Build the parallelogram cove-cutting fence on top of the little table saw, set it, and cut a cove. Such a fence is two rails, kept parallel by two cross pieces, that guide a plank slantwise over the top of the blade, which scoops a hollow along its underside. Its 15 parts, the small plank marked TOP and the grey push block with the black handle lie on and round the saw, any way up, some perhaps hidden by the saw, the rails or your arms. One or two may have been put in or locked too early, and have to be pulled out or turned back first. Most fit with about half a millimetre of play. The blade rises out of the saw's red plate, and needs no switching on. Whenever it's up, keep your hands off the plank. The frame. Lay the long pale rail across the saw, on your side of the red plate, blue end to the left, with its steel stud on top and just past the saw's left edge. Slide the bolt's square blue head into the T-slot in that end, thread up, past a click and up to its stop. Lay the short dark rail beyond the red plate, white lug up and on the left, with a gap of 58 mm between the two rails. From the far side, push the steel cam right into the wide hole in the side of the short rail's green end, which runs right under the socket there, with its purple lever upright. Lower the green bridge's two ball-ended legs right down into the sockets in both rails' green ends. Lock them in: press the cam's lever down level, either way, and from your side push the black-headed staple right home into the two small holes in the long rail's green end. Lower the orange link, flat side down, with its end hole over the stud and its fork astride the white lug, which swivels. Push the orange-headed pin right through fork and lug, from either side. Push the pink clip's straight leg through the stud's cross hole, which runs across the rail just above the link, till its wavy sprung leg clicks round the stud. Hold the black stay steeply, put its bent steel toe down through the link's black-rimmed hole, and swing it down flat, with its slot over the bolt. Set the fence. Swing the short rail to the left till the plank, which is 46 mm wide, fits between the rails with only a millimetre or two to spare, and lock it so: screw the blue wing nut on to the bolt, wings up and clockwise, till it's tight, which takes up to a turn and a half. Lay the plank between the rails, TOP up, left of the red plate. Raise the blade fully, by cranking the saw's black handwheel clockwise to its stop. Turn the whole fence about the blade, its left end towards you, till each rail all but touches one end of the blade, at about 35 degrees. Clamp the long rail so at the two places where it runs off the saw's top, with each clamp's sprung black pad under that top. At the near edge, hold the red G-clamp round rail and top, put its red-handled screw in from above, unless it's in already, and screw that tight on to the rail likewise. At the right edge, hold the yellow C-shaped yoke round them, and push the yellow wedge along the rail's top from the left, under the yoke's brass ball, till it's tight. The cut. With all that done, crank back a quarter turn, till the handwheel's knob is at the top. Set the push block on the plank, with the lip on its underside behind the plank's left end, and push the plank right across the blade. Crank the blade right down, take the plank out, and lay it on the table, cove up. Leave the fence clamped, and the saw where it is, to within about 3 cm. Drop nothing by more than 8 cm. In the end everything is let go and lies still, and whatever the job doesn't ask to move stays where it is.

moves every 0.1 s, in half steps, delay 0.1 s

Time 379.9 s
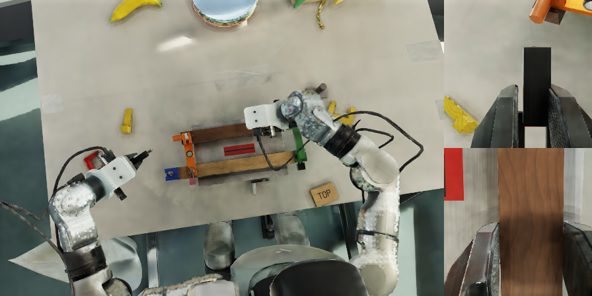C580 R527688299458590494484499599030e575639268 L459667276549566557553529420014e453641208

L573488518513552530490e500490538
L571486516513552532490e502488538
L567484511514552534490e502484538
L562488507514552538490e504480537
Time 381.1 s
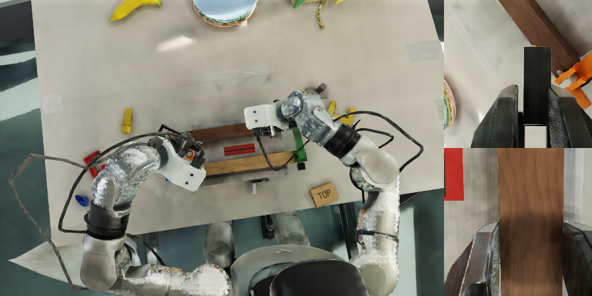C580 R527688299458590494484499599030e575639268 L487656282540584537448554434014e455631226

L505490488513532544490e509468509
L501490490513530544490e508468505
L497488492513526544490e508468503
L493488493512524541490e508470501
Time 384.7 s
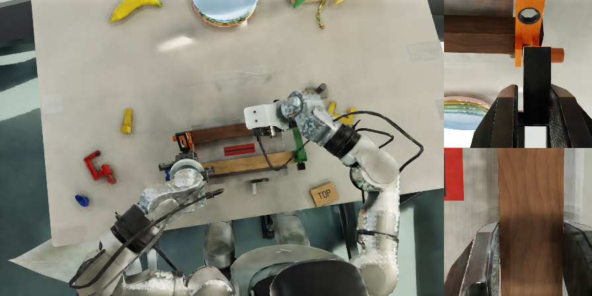C580 R527688299458590494484499599030e575639268 L483669279489584552402500480014e457621225

L502518498
L502518500
L502518498
L502514500
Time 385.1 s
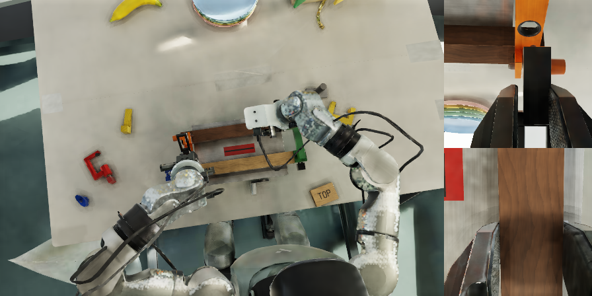C580 R527688299458590494484499599030e575639268 L483672279489584553402500480014e457622225

L502508498
L502504498
L502502498
hold
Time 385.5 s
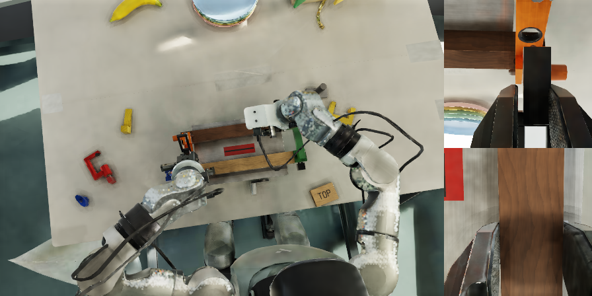C580 R527688299458590494484499599030e575639268 L483673279489584553402500480014e457622225

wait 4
L502508498502506498490
L504514498502510496490
L502514498500508498490
L502512498
L500510498496502500490
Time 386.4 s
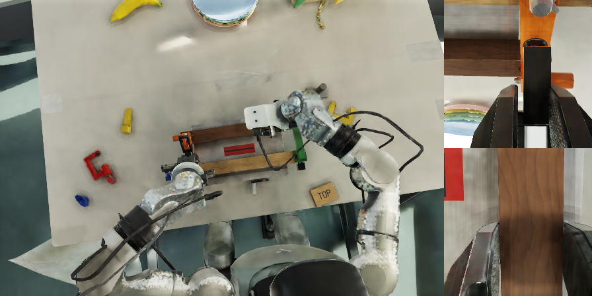C580 R527688299458590494484499599030e575639268 L484675279493584554401502484014e457622225

L500510500
L500508502494500497490
L498508500492500499490
L498506500488500499490
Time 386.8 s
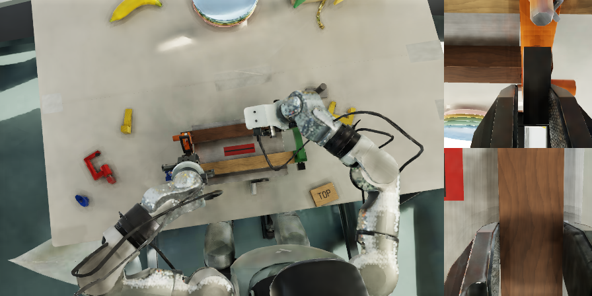C580 R527688299458590494484499599030e575639268 L484676279494585552401502485014e457623225

L500504498486500497490
L500502500486498497490
L502502500488498497490
L502500502488500497490
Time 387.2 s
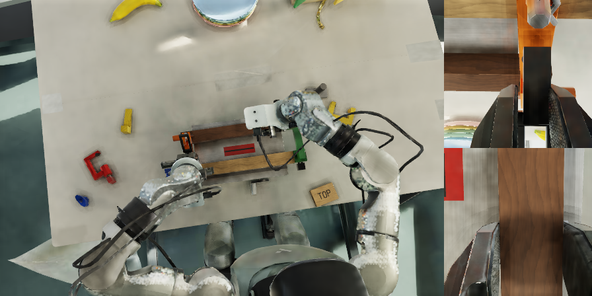C580 R527688299458590494484499599030e575639268 L484677279495589546401502485014e458623227

L500500502488500497490
L500500502488500497490
L500500502488498497490
L502498502488498497490
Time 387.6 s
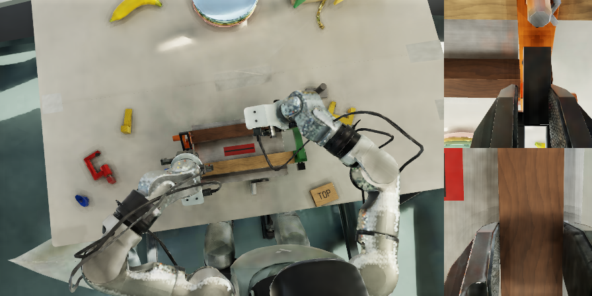C580 R527688299458590494484499599030e575639268 L483678280496591540401502485014e458623230

L502498502488498497490
L502496502488500497490
L500496502488500497490
L500496500492500497490
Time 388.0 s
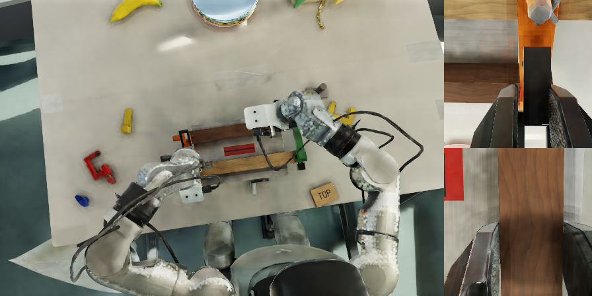C580 R527688299458590494484499599030e575639268 L483678280496594534401502485014e459622232

hold
L504496500
L504496500
L504496500
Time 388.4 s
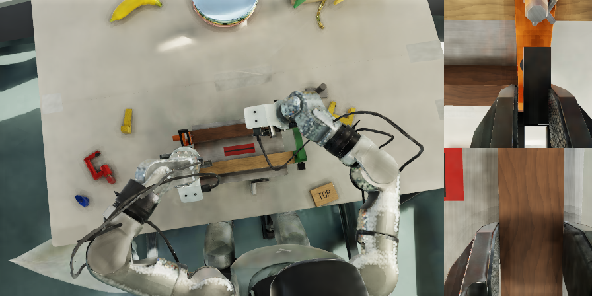C580 R527688299458590494484499599030e575639268 L483678280497595531401502485014e460622233

L502496500
hold
hold
hold
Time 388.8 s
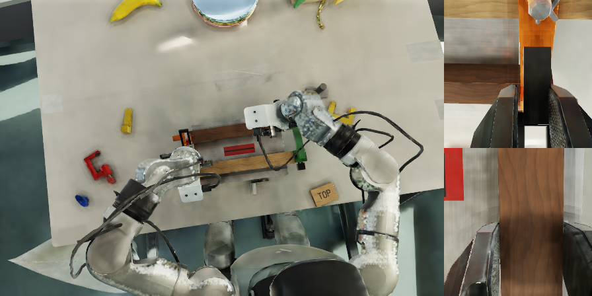C580 R527688299458590494484499599030e575639268 L483678280498595531401502485014e460622233

hold
L500500504488500497490
L499502506476500495490
L497502508466498494490
L495502506465496492490
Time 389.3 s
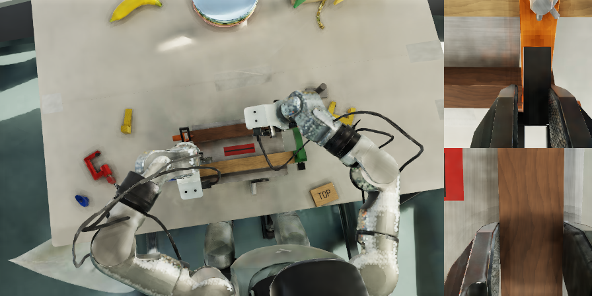C580 R527688299458590494484499599030e575639268 L484678281498597523401502485014e462622237

L495502508465498492490
L495500508467498490490
L494498503479486494490
L492498501490472495490
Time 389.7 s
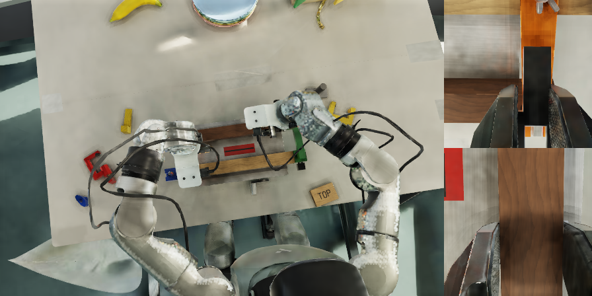C580 R527688299458590494484499599030e575639268 L483679282501600502401502483014e468624246

L496500500496464496490
L498500500498464498490
L500500500498464498490
L500500500498464500490
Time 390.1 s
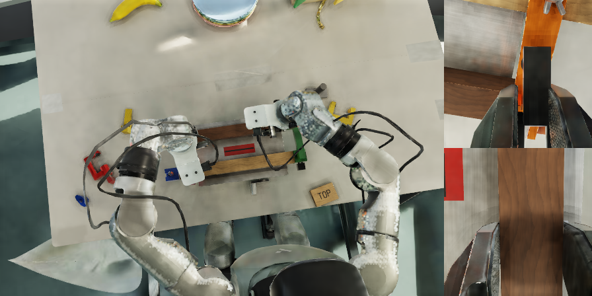C580 R527688299458590494484499599030e575639268 L483679282504600500406503465014e468623246

L500500500498464500490
L500500498498462498490
L500500498498462498490
L500500500498464498490
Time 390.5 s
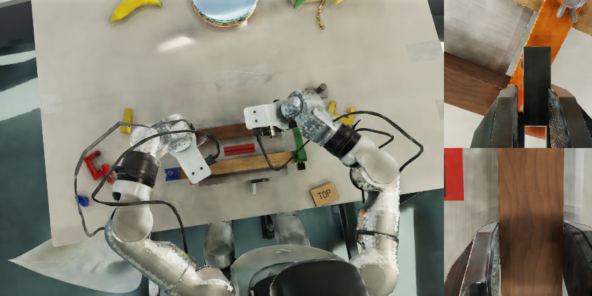C580 R527688299458590494484499599030e575639268 L482679282504600500416503445014e467622244

L500500500500464500490
L498498500500464500490
L500498500500464498490
L500500500498464498490
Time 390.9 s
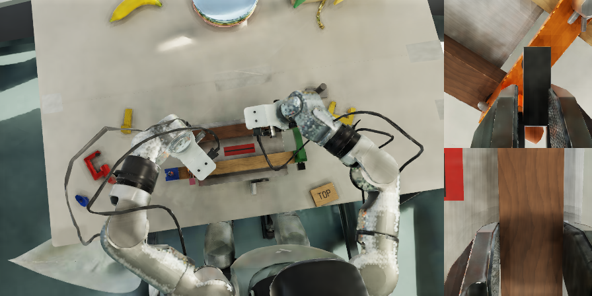C580 R527688299458590494484499599030e575639268 L482679281504600500430503429014e466621242

L500500500498464498490
L498500498500464498490
L498500498500462498490
L498500498500462500490
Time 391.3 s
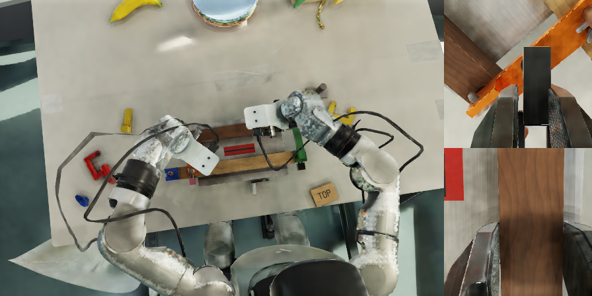C580 R527688299458590494484499599030e575639268 L482679281505600500447503415014e465621240

L500500500500464500490
L498500500500464498490
L498500500500464498490
L498500500500464498490
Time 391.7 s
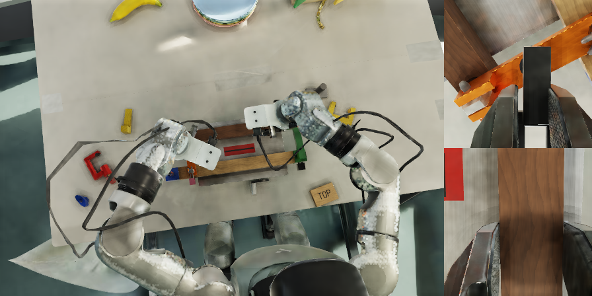C580 R527688299458590494484499599030e575639268 L482679280505600501467503406014e464620239

L500500500500464500490
L500500500500464500490
L498500500500464500490
L498500500500464498490
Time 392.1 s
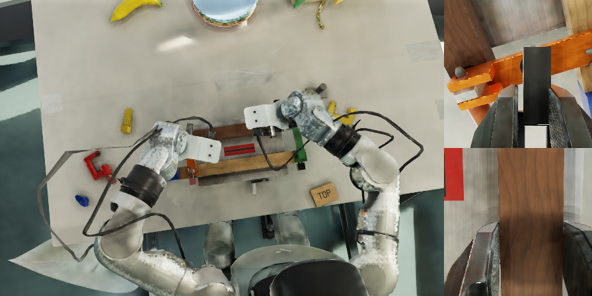C580 R527688299458590494484499599030e575639268 L482679280506600502488503401014e464619239

L498500500500464498490
L498498500502464500490
L500496502502464500490
L500496500502464500490
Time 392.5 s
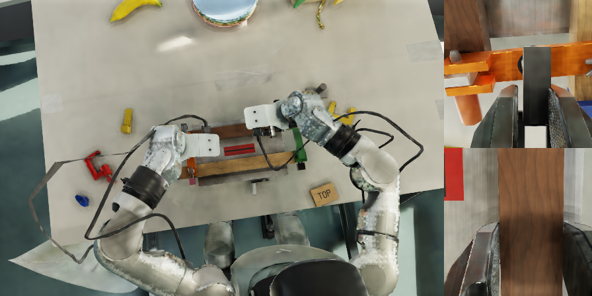C580 R527688299458590494484499599030e575639268 L482679279506600503510502400014e464619239

L500498500502464498490
L502498500502466498490
L502498502502466500490
L500498502502464500490
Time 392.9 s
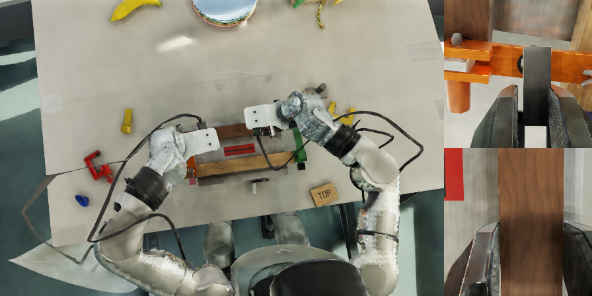C580 R527688299458590494484499599030e575639268 L482679279506600505531503405014e465618239

L500498500502464500490
L500498500502464500490
L500500498500466500490
L500500498500466500490
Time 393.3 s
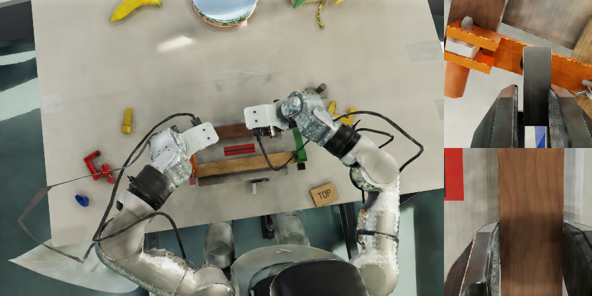C580 R527688299458590494484499599030e575639268 L482679279505600507551503414014e465618239

L500498500500464500490
L500498500500464500490
L500500500500464498490
L500500500502464498490
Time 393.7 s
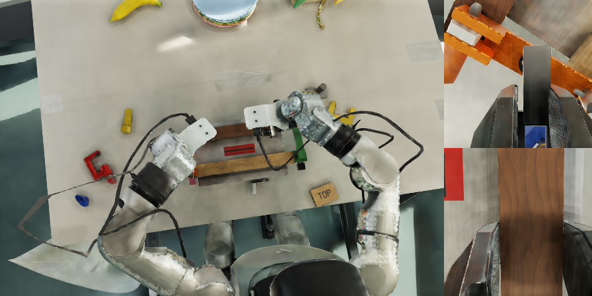C580 R527688299458590494484499599030e575639268 L483679279503600507568503427014e466619240

L502498500502478500490
L502498500500490500490
hold
hold
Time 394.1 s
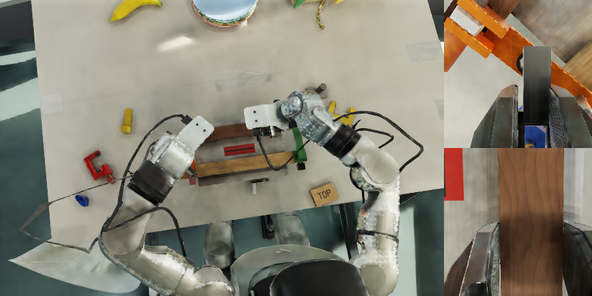C580 R527688299458590494484499599030e575639268 L483679278503600508577503436014e466620241

hold
hold
hold
hold
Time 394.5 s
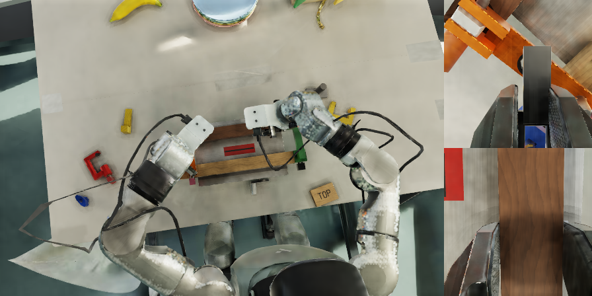C580 R527688299458590494484499599030e575639268 L483679278503600508577502436014e465620241

L498502500506500497490
L498504498511500493490
L500506496513502489490
L502504498515502490490
L502504500515502488490
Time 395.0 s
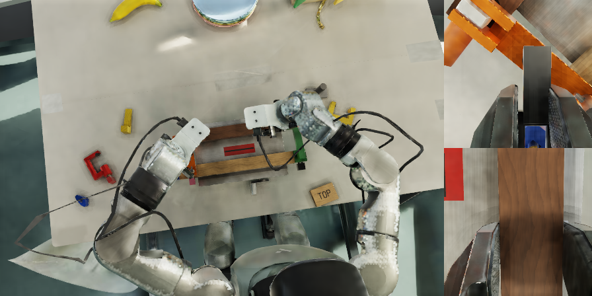C580 R527688299458590494484499599030e575639268 L482680278506599514578504437014e463621237

L504504498515502488490
L504504498515504488490
L504502498515504488490
L504502500515504488490
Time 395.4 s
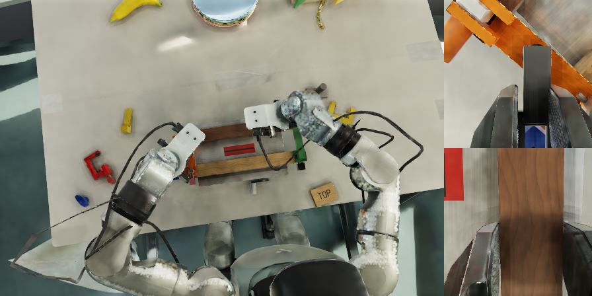C580 R527688299458590494484499599030e575639268 L481681277513597522578503438014e459622232

L504502502515504490490
L504502502515502490490
L504502500515502490490
L504504500515502490490
